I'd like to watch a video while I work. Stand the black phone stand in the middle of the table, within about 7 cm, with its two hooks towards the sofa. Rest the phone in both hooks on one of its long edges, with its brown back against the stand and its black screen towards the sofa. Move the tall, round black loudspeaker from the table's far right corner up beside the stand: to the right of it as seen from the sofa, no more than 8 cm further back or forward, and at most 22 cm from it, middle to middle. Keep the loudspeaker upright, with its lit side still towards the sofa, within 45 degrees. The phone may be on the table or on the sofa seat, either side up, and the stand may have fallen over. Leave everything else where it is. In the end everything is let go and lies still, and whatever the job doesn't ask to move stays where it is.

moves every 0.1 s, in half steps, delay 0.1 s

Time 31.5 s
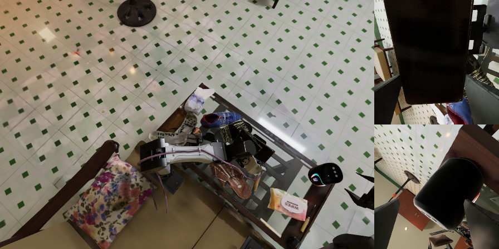C569 R686739267496578563463557427086 L569727313572563530455575451083

L501486501
L503490500
L503492500
L501494501
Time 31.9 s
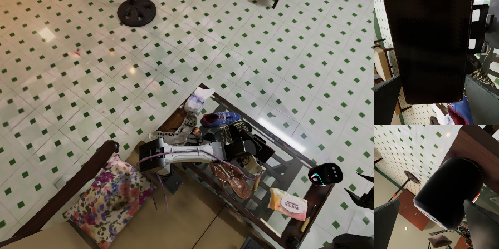C569 R686739267496578563463557427086 L569726313573562530456576452083

L503494500
L503494500
L501494501
L503494500
L503494500
L503494500
L503496500
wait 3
L500504500
L500508503
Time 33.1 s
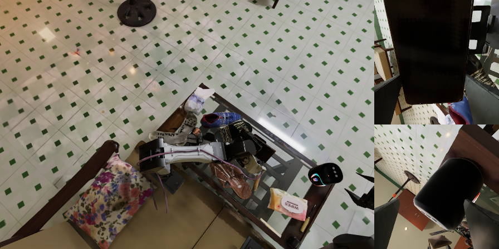C569 R686739267496578563463557427086 L569725313573561530456576452083

L500514503
L497522506503500503490
L493530507503500506490
L490542508503500508490
